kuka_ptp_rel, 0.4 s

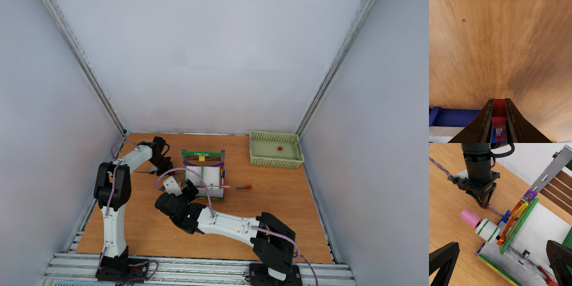R joints 69 104 75 -14 44 8, 280 95 184, 83 25 -49, 46 -81 35, 91. L joints -8 128 99 -57 21 -100, 429 182 32, 0 -37 -93, 100 2 -1, 13. Camera -51 -64 895, 63 2 -77, 3 -100 0

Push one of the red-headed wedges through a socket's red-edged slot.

R: GRIP(92.4)
L: PTP_REL {A1 0.42, A2 1.53, A3 3.17, A4 -2.46, A5 -0.56, A6 1.97}
L: GRIP(0.0)
